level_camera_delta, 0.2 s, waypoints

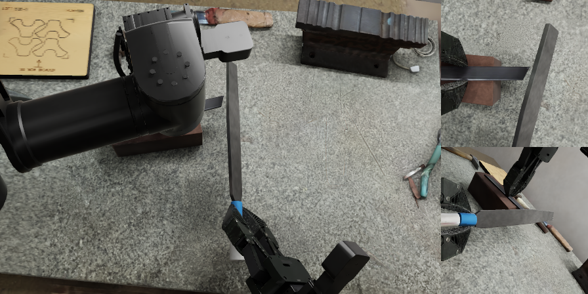R 52 776 160, -42 41 81, 71 70 1, 19. L -60 776 339, 1 100 1, 26 1 -97, 21. Camera 855, 3 94 33, 100 -3 0

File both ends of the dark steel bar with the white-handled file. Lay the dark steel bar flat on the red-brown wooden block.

R497504479498499501481 L500502498499500500479
